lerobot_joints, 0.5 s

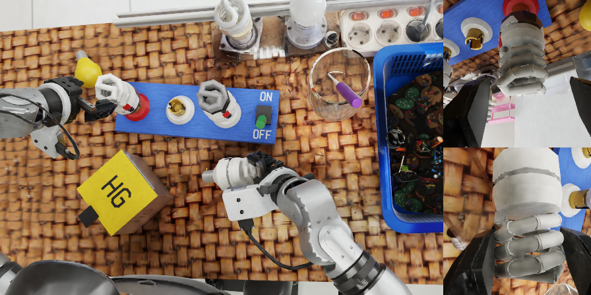R joints -7 -61 10 -43 -9 19 58, 220 -114 82, 33 51 -79, 85 21 49, 52. L joints -110 71 -82 7 70 -71 -5, 335 146 163, 38 -23 -90, 52 85 0, 68. Camera 145 -202 853, 15 19 -97, 4 -98 -18
{"right_j1.pos": -6.5, "right_j2.pos": -61.5, "right_j3.pos": 10.1, "right_j4.pos": -43.0, "right_j5.pos": -8.9, "right_j6.pos": 19.0, "right_j7.pos": 57.8, "right_grip.pos": 65, "left_j1.pos": -109.8, "left_j2.pos": 71.3, "left_j3.pos": -82.3, "left_j4.pos": 7.3, "left_j5.pos": 70.0, "left_j6.pos": -71.4, "left_j7.pos": -4.5, "left_grip.pos": 85}

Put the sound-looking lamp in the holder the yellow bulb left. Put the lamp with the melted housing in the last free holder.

{"right_j1.pos": -19.3, "right_j2.pos": -60.2, "right_j3.pos": 23.9, "right_j4.pos": -47.3, "right_j5.pos": -21.0, "right_j6.pos": 24.9, "right_j7.pos": 60.7, "right_grip.pos": 50, "left_j1.pos": -109.6, "left_j2.pos": 76.1, "left_j3.pos": -82.5, "left_j4.pos": 3.5, "left_j5.pos": 67.4, "left_j6.pos": -73.4, "left_j7.pos": -6.3, "left_grip.pos": 87}
